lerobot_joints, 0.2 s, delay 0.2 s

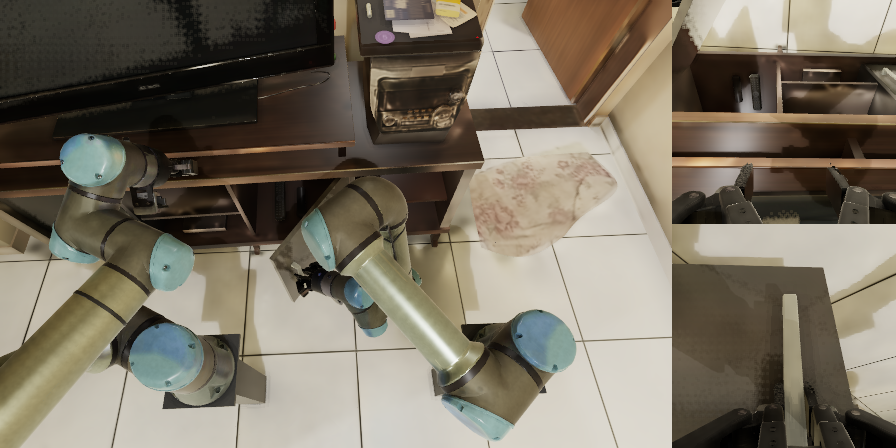R joints 130 -11 118 -246 -80 -9, 314 147 221, 45 60 -66, -81 59 0, 17. L joints 62 -129 139 -129 -75 -25, 387 374 705, 54 1 -84, -3 100 0, 62. Camera -129 24 1408, 46 0 -89, -4 -100 -2
{"right_j1.pos": 129.9, "right_j2.pos": -10.8, "right_j3.pos": 118.2, "right_j4.pos": -245.7, "right_j5.pos": -80.4, "right_j6.pos": -8.8, "right_grip.pos": 20, "left_j1.pos": 62.0, "left_j2.pos": -129.4, "left_j3.pos": 138.6, "left_j4.pos": -129.0, "left_j5.pos": -75.2, "left_j6.pos": -24.8, "left_grip.pos": 71}

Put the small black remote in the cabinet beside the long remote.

{"right_j1.pos": 139.6, "right_j2.pos": -12.8, "right_j3.pos": 101.8, "right_j4.pos": -227.4, "right_j5.pos": -101.3, "right_j6.pos": 8.7, "right_grip.pos": 0, "left_j1.pos": 66.5, "left_j2.pos": -130.6, "left_j3.pos": 132.9, "left_j4.pos": -122.7, "left_j5.pos": -77.5, "left_j6.pos": -20.9, "left_grip.pos": 71}
